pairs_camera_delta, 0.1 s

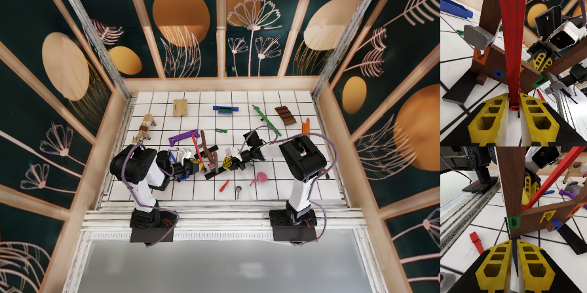R 23 91 981, -88 40 26, -23 -83 51, 5. L -97 85 991, 90 -18 40, 44 34 -83, 12. Camera 951, -1 -51 -86

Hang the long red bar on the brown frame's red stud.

R: position x=+0 y=+0 z=+0 rotation rx=+0.1 ry=+0.0 rz=+0.0 grip=-1 | L: position x=+1 y=-3 z=-4 rotation rx=+2.5 ry=+0.6 rz=+0.0 grip=-12
